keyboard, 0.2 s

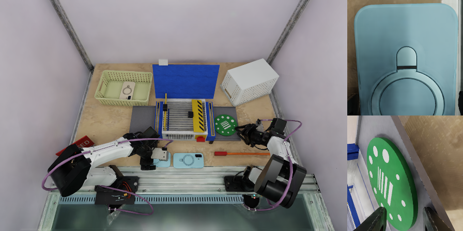R 315 874 407, -55 61 57, 44 79 -42, 31. L -105 935 283, 30 95 -1, -4 0 -100, 86. Camera 949, -1 87 50, 100 1 0

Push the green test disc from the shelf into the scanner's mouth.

R> d2 w2 L> x1
